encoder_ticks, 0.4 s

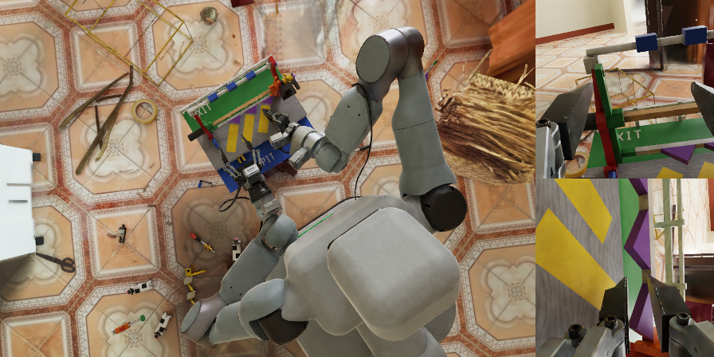R joints -141 -74 55 125 76 -25 74, 464 -60 362, 84 23 -49, 50 -2 86, 16. L joints 60 -46 31 -136 -21 14 -65, 416 88 504, 100 -8 -5, -9 -99 -13, 70. Camera 223 91 1533, 4 -3 -100, -56 -83 0
444,1207,2677,3473,2909,1769,2885,16,2734,1524,2405,499,1814,2210,1305,70

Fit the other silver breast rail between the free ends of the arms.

446,1206,2676,3473,2910,1769,2885,19,2734,1524,2405,499,1814,2210,1305,70
